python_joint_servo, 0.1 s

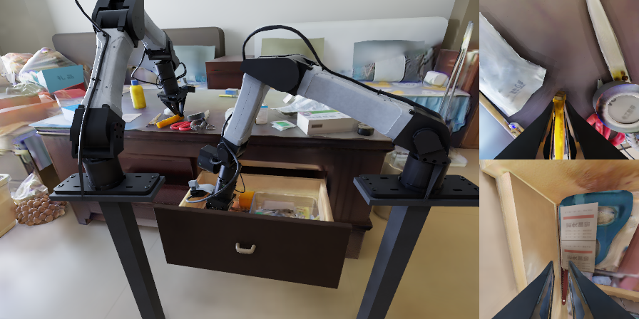R joints 64 160 93 -14 -22 -12, 147 126 306, -27 29 -92, 93 -16 -32, 23. L joints 1 134 109 -55 6 26, 493 303 544, 17 -10 -98, -43 -90 2, 16. Camera -408 1 801, 89 7 -45, 6 -100 -3
right.servo_j([1.109, 2.795, 1.629, -0.250, -0.382, -0.217])
right.gripper.move(0.023)
left.servo_j([0.024, 2.346, 1.898, -0.953, 0.103, 0.459])
left.gripper.move(0.016)

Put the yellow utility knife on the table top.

right.gripper.move(0.022)
left.servo_j([0.024, 2.354, 1.900, -0.955, 0.103, 0.459])
left.gripper.move(0.031)
